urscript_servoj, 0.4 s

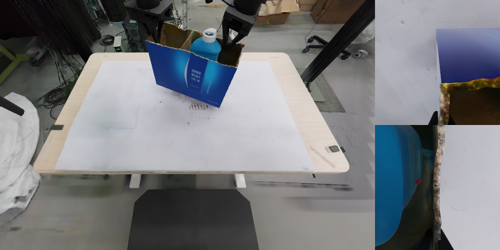R joints -99 30 102 -86 -98 10 72, 607 -86 201, 6 19 -98, 90 -43 -2, 3. L joints 104 -23 -112 79 112 25 -72, 651 116 192, 5 -3 -100, -44 -90 0, 4. Torso joints 160. Base. Camera 219 26 434, 50 0 -87, 0 -100 0
servoj([-1.7279, 0.5187, 1.7871, -1.4971, -1.7177, 0.1763, 1.2482]) # right
rq_move(246) # right
servoj([1.8091, -0.4070, -1.9571, 1.3825, 1.9596, 0.4296, -1.2519]) # left
rq_move(246) # left
set_torso([0.160])
set_base([0.000, 0.000, 0.0000])

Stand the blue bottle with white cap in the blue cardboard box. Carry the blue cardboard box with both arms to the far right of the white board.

servoj([-1.7369, 0.5819, 1.8272, -1.3723, -1.6908, 0.4923, 1.2155]) # right
rq_move(255) # right
servoj([1.8084, -0.3087, -1.9286, 1.3993, 2.0323, 0.6643, -1.2208]) # left
rq_move(255) # left
set_base([0.000, 0.000, -0.0014])
